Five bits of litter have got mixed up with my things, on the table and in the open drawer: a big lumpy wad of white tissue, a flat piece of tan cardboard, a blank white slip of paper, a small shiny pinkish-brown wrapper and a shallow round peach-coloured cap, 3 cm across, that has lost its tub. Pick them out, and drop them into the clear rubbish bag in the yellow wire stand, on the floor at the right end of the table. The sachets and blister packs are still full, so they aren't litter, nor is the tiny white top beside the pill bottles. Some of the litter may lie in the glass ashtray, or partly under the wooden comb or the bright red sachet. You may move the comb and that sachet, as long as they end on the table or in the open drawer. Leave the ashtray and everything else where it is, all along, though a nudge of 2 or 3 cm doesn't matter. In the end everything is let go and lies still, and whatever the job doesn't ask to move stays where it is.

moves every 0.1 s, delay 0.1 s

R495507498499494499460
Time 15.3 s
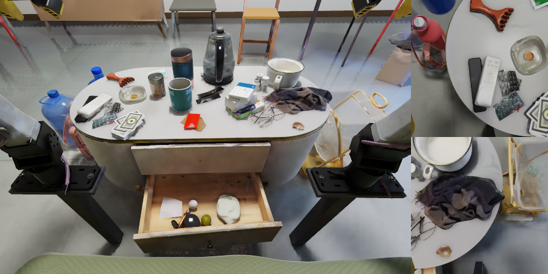C545 R607537389500587549600500499085 L397537396503587549600499497094

R491513495497487497460
R483525490495475495479
R475529487494465493500
R469532485494458492500
R467532485495455492500
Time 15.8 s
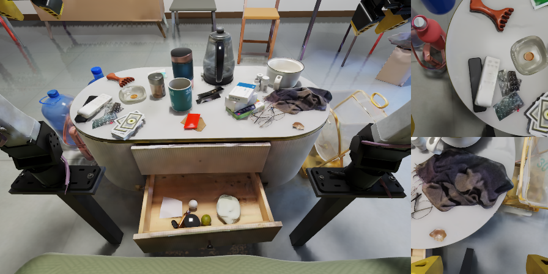C545 R602548386493592537597496526055 L397537396503587549600499497094

R468533485495454492500
R468534485495453492500
R469535485495453492500
R469536484495453493500
R472538484494454493500
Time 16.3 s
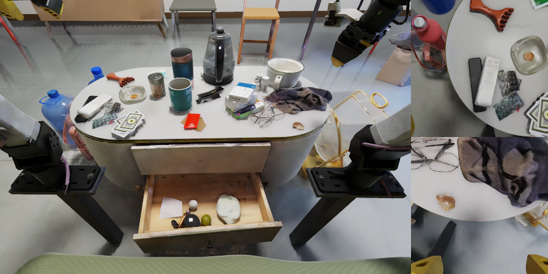C545 R590564379486597519567495574055 L397537396503587549600499497094

R474540486494454492500
R479542488493454492500
R482544489492455491500
R486548491494467493500
R487552492497479496500
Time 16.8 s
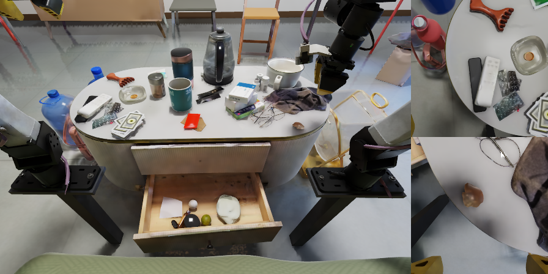C545 R581582374489599501518500598055 L397537396503587549600499497094

R492552494500490498500
R494549499502495500500
R496536504503497501500
R496526506503498501500
R496513506502498501500
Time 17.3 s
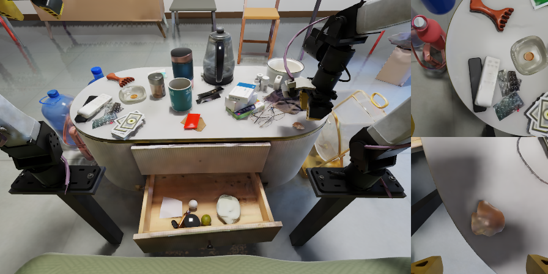C545 R579600372491600499510501599055 L397537396503587549600499497094

R497506502
R498502499
R499502495
R499502494
R499502493497498499500
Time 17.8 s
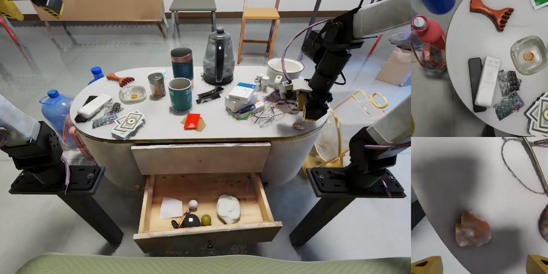C545 R579601374490599503510498599055 L397537396503587549600499497094

R499502493497499499500
R500501494
R501501494
R501501495
R501501497
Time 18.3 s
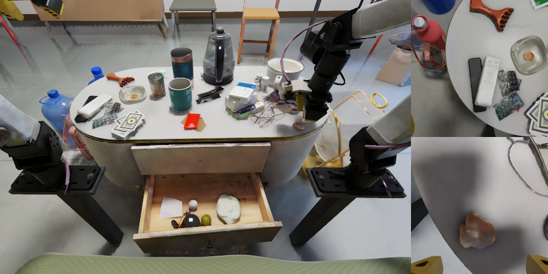C545 R578601373490600501509500600055 L397537396503587549600499497094

hold
hold
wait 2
R501505499501499501500
R503511497
R503516497
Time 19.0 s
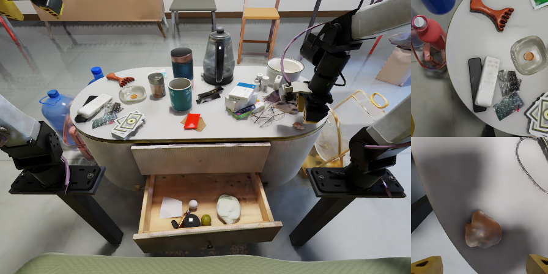C545 R579603371491600498508503600055 L397537396503587549600499497094

R502516502503498501500
R499514507504498502500
R498513509504499502500
R498511509504499502500
R498509509504500502500
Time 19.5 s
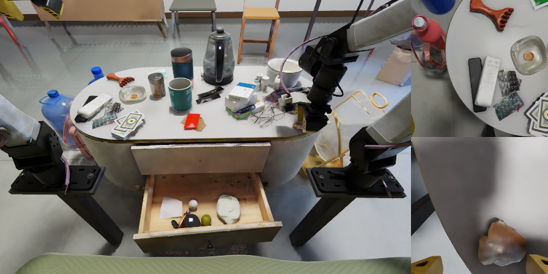C545 R579610369491600497507503600055 L397537396503587549600499497094

R498508509504500502500
R498507508503500501500
R498507507503500501500
R499508507503500501500
R499511506
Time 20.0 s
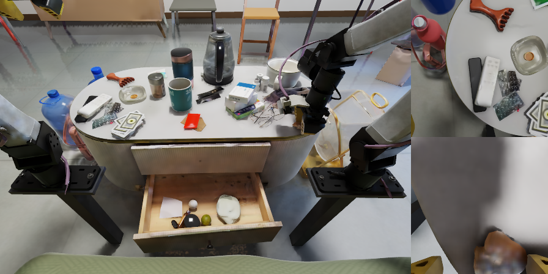C545 R579611370491600498507503600055 L397537396503587549600499497094

R499513506
R499513506
R499513506
R499513506
R499513506
R499513506
R500513506
R499512506
R499513506
R498507506502501501495
R497502507502501501495
R497502506502500501492
R497502505501500501492
R497502505501500502492
R497502503501500502492
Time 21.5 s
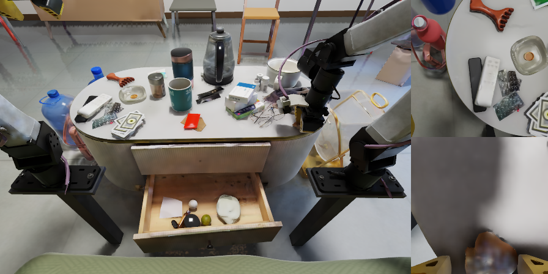C545 R579611371492600501507500600040 L397537396503587549600499497094

R497502502500500502492
R497502501500500502492
R497502501500500502492
R497502501500500502492
R497502501500500502492
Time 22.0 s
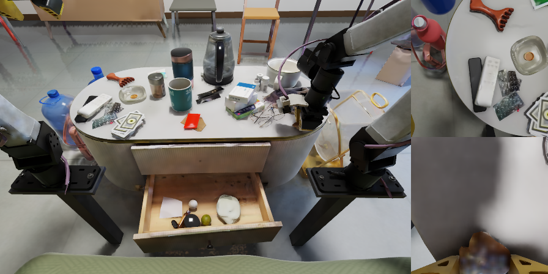C545 R579611371491600501507500600030 L397537396503587549600499497094

R497502501500500502492
R497502501500500502492
R497502500500500502506
R498502500
R498502500
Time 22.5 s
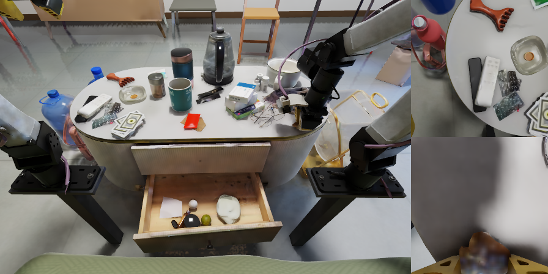C545 R579611372491600501507500600029 L397537396503587549600499497094

R497502500
R497502500
R498502500
R498502500
R498502500
R498502500
R498502500
R498495500
R498487500
R498471500
R498454501
R506434510
R514423512502502501500
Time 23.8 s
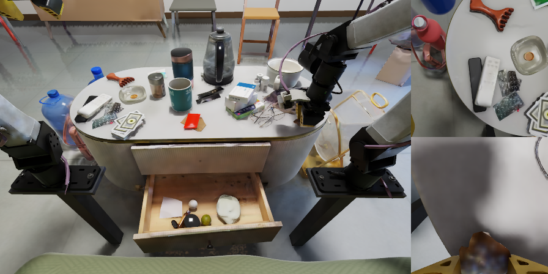C545 R578602373490599501506500600029 L397537396503587549600499497094

R535436520502513500500
R553453526503524500500
R566475531503529500500
R568488538504529500500
R567493546506528500500
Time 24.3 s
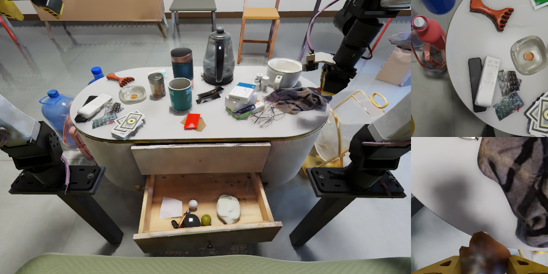C545 R598586386491599508537496593029 L397537396503587549600499497094

R567492553509528499500
R568489558511529499500
R570488560512531498500
R571489559512532498500
R572489558512533499500
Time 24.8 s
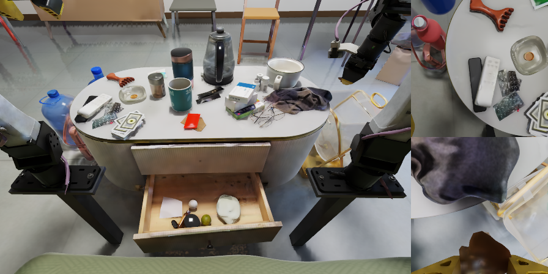C545 R625587405495599516569492572029 L397537396503587549600499497094

R573491557512534498500
R574492557512536498500
R568506551511536498500
R564518546510535498500
R550536533508526498500
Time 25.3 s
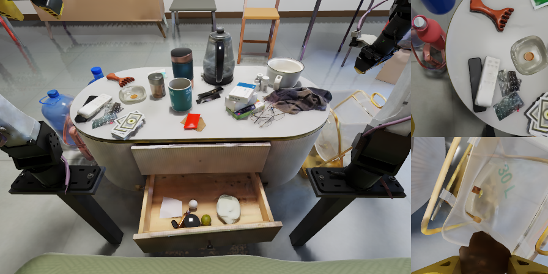C545 R652595426504597526593487534029 L397537396503587549600499497094

R540547526506517497500
R528551518506509496500
R520554514506505495500
R516549510505504495500
R516540511506503494500
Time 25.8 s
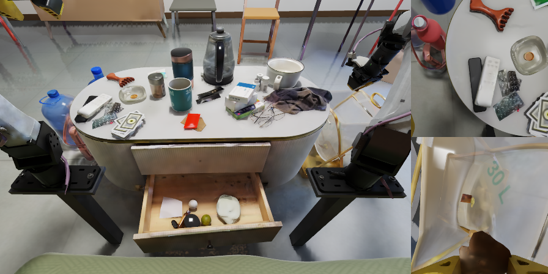C545 R656617429505597524596489525029 L397537396503587549600499497094

R517523513507503494500
R517511512507503494500
R516501511506503494532
R514497508505503495532
R513497505503503496519
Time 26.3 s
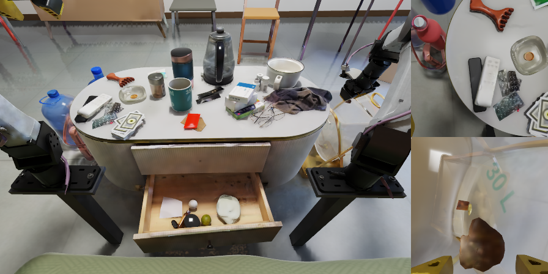C545 R657625431507596528596485524059 L397537396503587549600499497094

R512497504502503497500
R511497503502503497500
R511497503502503497500
R511496503502502497500
R508497502501501498500
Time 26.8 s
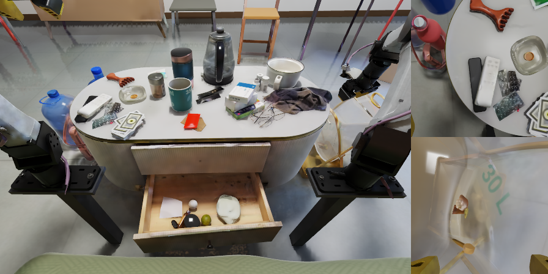C545 R658625431509595529596484523060 L397537396503587549600499497094

R505497502
R503497503
R501497503
R500497503
R499499501
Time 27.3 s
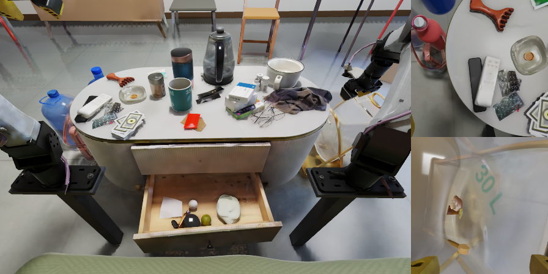C545 R660624432511595530596483522060 L397537396503587549600499497094

hold
hold
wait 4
R499494499
R500486499
R500470500
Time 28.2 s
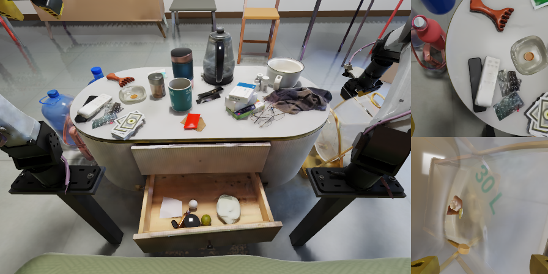C545 R660623431510595529596483522060 L397537396503587549600499497094

R500454500
R498431499
R496411497
R481401486503501499535
R467403473502501499535
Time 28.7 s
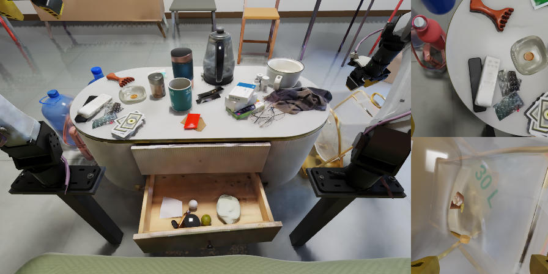C545 R660605432510595529596483522076 L397537396503587549600499497094

R446431454500502501518
R430459444498502503500
R422487439496503505500
R426496442497504504500
R431496445500505503500
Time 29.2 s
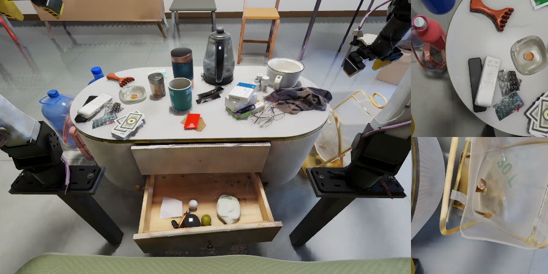C545 R635588412507596525597487523094 L397537396503587549600499497094

R433493448502506501500
R434492450504506501500
R434494451504506501500
R435497448503507502500
R435499446501508502500
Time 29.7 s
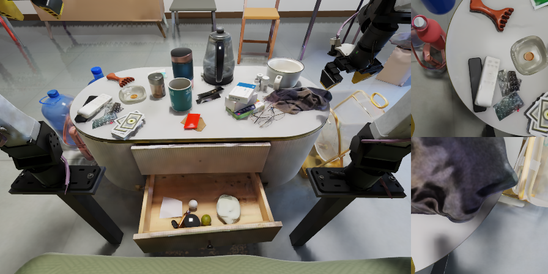C545 R606587391504596526597489523094 L397537396503587549600499497094

R435501443500509503500
R437503441499511503500
R439505439499512503500
R442505439498514502500
R444505440498516502500
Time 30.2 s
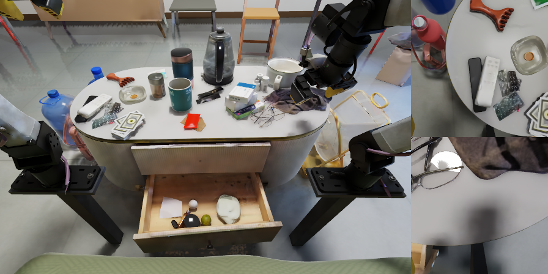C545 R574587369500597526596493527094 L397537396503587549600499497094

R447505442499518501500
R447505445500519501500
R445503450501519502500
R441499454503519504500
R439498455504518506500
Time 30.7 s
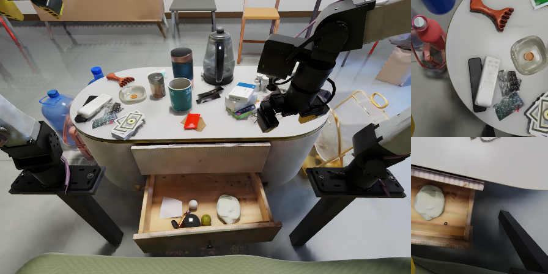C545 R548589344502598521597493524094 L397537396503587549600499497094

R441508456504517506500
R443519458503515506500
R454537470503513506500
R463550480503511506500
R477560492503508506500
